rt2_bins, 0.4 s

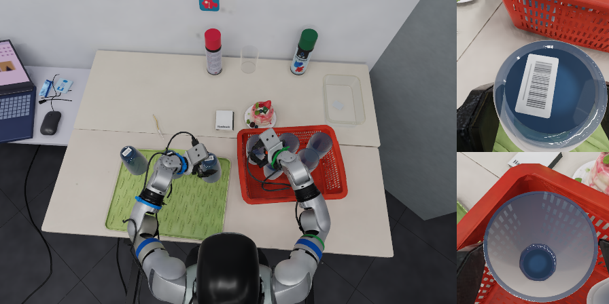R 423 -94 123, 61 47 -64, 60 -80 -1, 81. L 367 69 107, 31 -74 -60, -92 -40 2, 64. Camera 20 8 1015, 39 0 -92, 2 -100 0

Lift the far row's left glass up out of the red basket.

0 133 132 124 128 128 128 0 128 128 125 128 128 128 106
